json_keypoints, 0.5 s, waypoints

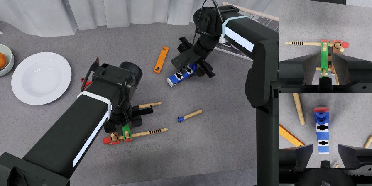R 461 -272 83, -3 23 -97, -97 -24 -2, 55. L 304 4 133, -18 1 -98, 7 100 0, 27. Camera 157 6 756, 36 -11 -92, -29 -96 1
{"right": {"points": [465.7, -299.4, 199.9, 497.9, -262.5, 84.1, 425.0, -280.6, 82.4]}, "left": {"points": [325.2, 3.1, 250.8, 305.2, 27.6, 132.7, 301.9, -19.4, 132.9]}}

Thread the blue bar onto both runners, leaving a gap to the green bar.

{"right": {"points": [477.1, -298.6, 188.6, 508.1, -268.1, 70.5, 434.8, -289.2, 70.4]}, "left": {"points": [325.2, 3.1, 250.8, 305.2, 27.9, 132.7, 301.9, -19.7, 132.9]}}
